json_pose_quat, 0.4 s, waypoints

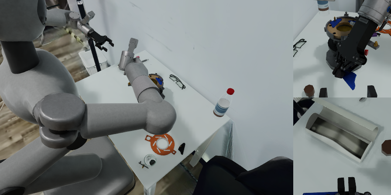R 451 144 146, 37 57 -73, 68 -70 -20, 5. L 402 262 249, 28 -91 -31, -96 -29 0, 50. Camera 21 -565 878, 39 49 -78, 78 -63 0
{"right": {"position": [0.451, 0.144, 0.146], "rotation": [0.220, -0.875, -0.316, -0.293], "gripper": 0.005}, "left": {"position": [0.402, 0.262, 0.249], "rotation": [0.347, 0.650, -0.482, 0.473], "gripper": 0.050}}

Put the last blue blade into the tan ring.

{"right": {"position": [0.425, 0.095, 0.210], "rotation": [0.384, -0.844, -0.169, -0.333], "gripper": 0.000}, "left": {"position": [0.402, 0.262, 0.248], "rotation": [0.347, 0.650, -0.483, 0.473]}}
